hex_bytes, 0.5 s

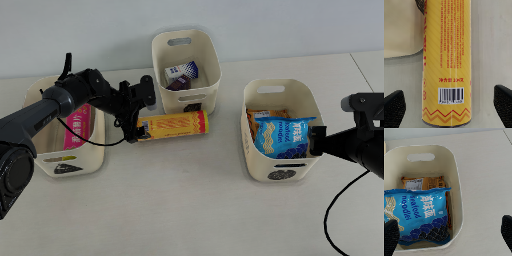R 290 480 325, 1 64 76, 100 -1 -1, 104. L -131 631 467, 36 90 26, 20 20 -96, 85. Camera 728, 0 82 57, 100 0 0

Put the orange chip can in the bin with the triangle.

8008008008008008000137F07D594D7CD81C893301
